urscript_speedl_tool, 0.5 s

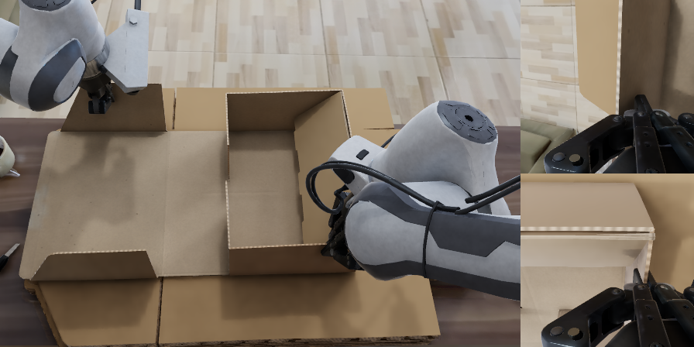R 144 743 343, -28 96 0, 4 1 -100, 3. L -258 754 657, -1 95 31, 4 31 -95, 0. Camera 899, 4 84 55, 100 -5 0

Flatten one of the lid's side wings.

speedl(in_tool([0.000, 0.000, 0.000, 0.00, 0.00, 0.00]), a=5) # right
rq_move(254) # right
speedl(in_tool([0.000, -0.040, 0.114, 0.00, 0.00, 0.00]), a=5) # left
rq_move(255) # left
